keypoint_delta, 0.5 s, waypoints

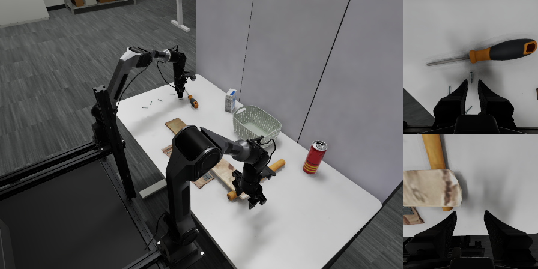R 158 767 523, -1 100 0, 57 1 -82, 56. L -113 805 1223, 0 100 0, 18 0 -98, 21. Camera 840, 0 67 74, 100 -1 0

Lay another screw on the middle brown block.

R500500500503500496498500504 L499532498501501497500500506
